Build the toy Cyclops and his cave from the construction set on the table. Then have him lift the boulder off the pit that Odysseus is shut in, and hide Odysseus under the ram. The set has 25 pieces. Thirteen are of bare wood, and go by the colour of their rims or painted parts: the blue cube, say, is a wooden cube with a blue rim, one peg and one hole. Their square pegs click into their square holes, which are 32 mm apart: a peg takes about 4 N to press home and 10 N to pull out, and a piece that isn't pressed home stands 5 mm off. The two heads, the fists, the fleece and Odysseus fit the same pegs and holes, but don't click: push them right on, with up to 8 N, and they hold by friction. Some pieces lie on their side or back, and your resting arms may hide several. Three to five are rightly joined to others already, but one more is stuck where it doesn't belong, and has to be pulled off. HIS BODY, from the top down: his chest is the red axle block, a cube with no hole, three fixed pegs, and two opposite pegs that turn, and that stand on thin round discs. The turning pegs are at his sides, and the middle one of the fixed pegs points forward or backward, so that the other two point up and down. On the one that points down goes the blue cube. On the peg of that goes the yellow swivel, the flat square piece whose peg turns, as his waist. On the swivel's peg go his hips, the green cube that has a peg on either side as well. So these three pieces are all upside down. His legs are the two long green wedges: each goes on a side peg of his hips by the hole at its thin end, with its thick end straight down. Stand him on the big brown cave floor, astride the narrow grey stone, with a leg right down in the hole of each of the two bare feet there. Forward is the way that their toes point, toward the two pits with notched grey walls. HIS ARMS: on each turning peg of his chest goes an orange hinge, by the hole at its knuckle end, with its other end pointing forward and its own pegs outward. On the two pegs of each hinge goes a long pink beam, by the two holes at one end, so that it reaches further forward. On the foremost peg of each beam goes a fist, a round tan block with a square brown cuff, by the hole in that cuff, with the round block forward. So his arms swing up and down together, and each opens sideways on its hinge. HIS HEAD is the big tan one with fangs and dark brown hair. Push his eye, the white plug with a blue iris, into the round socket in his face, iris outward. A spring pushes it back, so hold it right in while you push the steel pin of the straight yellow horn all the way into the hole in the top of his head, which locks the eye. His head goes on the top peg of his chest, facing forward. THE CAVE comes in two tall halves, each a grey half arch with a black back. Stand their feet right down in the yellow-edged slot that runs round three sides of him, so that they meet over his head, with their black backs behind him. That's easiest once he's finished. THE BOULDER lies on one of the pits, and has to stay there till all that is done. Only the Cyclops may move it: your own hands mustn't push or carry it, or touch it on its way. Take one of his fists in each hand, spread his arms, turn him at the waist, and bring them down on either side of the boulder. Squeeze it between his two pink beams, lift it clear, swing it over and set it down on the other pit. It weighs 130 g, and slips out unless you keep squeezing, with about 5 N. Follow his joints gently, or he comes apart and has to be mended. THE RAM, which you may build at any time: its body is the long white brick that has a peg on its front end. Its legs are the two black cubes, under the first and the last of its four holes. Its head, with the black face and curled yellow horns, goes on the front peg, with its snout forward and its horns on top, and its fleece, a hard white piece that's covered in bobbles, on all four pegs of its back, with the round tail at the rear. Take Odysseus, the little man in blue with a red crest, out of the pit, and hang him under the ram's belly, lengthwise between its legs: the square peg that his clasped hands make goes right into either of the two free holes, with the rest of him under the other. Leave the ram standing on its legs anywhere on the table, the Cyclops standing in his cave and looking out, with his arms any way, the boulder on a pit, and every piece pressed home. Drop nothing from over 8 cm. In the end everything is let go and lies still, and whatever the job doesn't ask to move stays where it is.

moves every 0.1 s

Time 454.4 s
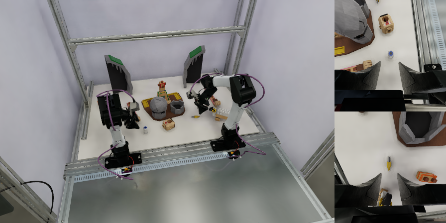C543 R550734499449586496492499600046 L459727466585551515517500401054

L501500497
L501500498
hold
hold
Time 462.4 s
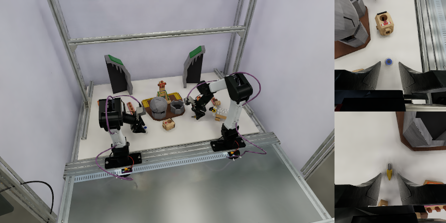C543 R547746498449586497492499600046 L468736466585550516520498402054

L500499502
L499499502
L499499502
L499499502
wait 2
R500500501500500500460 L500499501501499500460
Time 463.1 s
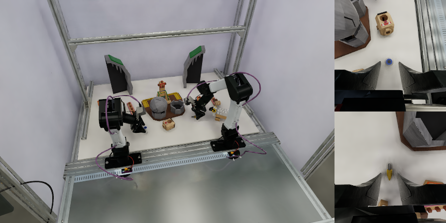C543 R547746498449586497492499600046 L468736467585550517520498402054

R500500500500500500460 L500499501500499500460
R500500501500500500467 L500500500500499500460
R500499501500500500485 L500501499500499500475
R500499501500500500485 L500501499500500500475
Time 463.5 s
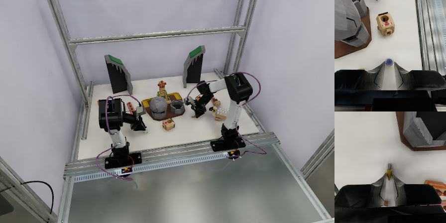C543 R547746498449586496492499600015 L467735467585550518521499402027

R500499501500500500485 L500501499500500500475
L500502498
L500502498
L500502498
L500502498
L500502498
L500502498
L500502498
L500502499
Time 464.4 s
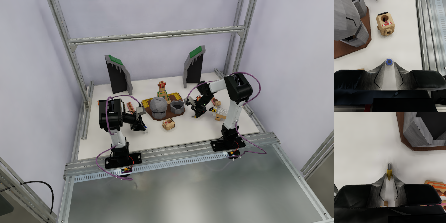C543 R547746498449586496492499600015 L468736467585550517521499402027

hold
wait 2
R498490500 L501491500
R497480499502499501490 L502482501
R493475498506497502490 L505476502
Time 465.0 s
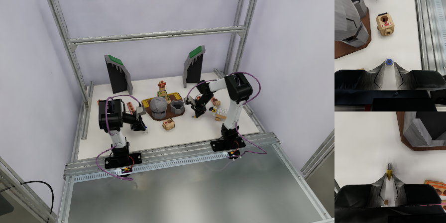C543 R547745498450586495492501600015 L468734467585550518521499402027

R488472497510495503490 L507472504
R482475494516492505490 L513475506499499501490
R478480493519491506490 L518480505497498501490
R476488492522490507490 L522483508497497501490
